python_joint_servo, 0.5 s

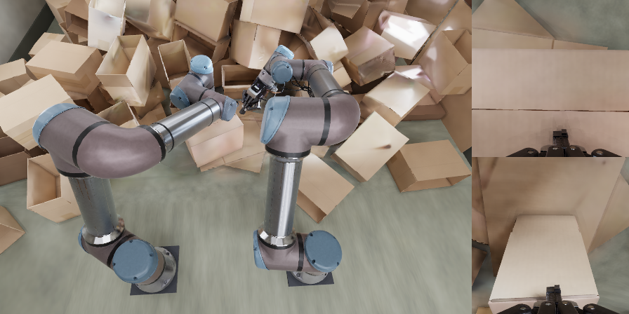R joints 83 -56 78 -90 -59 -127, 635 -80 247, -26 56 -79, -91 -42 0, 0. L joints 58 -68 95 -119 -86 -56, 607 79 250, 8 4 -100, -42 91 0, 0. Camera -133 -23 1119, 52 -1 -86, -5 -100 -1
right.servo_j([1.455, -0.982, 1.364, -1.570, -1.028, -2.217])
right.gripper.move(0.000)
left.servo_j([1.007, -1.194, 1.650, -2.068, -1.506, -0.979])
left.gripper.move(0.000)

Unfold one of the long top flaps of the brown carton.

right.servo_j([1.455, -0.982, 1.364, -1.570, -1.027, -2.216])
left.servo_j([1.007, -1.189, 1.659, -2.082, -1.506, -0.979])
